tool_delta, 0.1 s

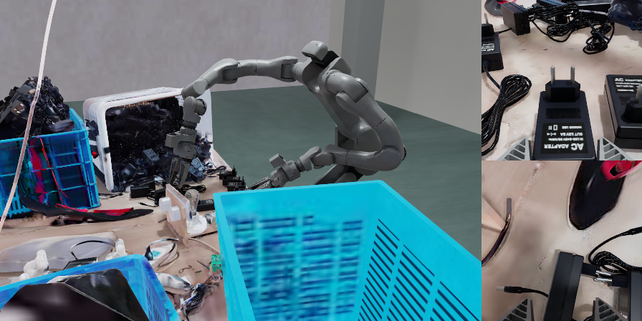R -276 735 1743, -24 94 -24, -71 0 71, 50. L 44 819 1830, -87 50 0, 0 0 100, 53. Camera 843, 0 34 94, 100 0 0

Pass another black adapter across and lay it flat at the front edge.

R502499533501500500499 L499501499500500501515
